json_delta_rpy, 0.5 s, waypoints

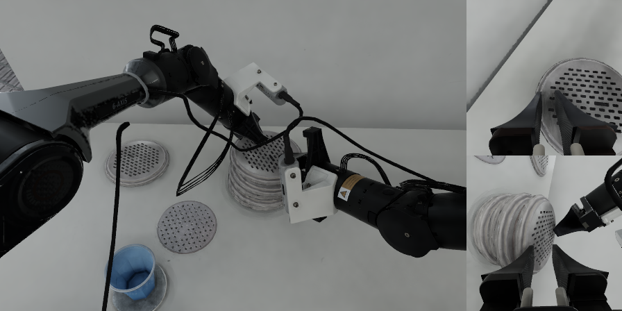R 363 -66 131, 77 48 -41, 35 22 91, 26. L 463 -5 125, 33 -53 -78, -85 -53 0, 16. Camera 23 48 496, 70 -3 -71, -1 -100 3

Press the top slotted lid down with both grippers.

{"right": {"position": {"x": 0.5, "y": -0.5, "z": -10.7}, "rotation": {"roll": -0.5, "pitch": 1.1, "yaw": 0.0}, "grip": 0.28}, "left": {"position": {"x": -6.1, "y": 1.6, "z": -14.3}, "rotation": {"roll": 1.7, "pitch": 1.8, "yaw": -1.3}, "grip": 0.18}}
